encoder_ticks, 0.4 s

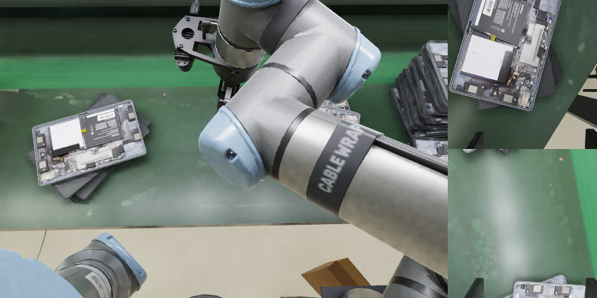R joints -40 -86 -111 -62 85 -29, 438 -21 228, 19 10 -98, 96 -21 16, 87. L joints -45 -75 -113 -91 84 99, 350 421 236, -5 -20 -98, -81 -57 16, 88. Camera 80 -4 747, 41 -2 -91, -2 -100 1
1594,1065,789,1344,3020,1716,87,1533,1190,759,1007,3000,3180,88

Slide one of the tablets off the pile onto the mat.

1619,1015,813,1359,3011,1658,87,1512,1159,754,1031,3032,3212,88
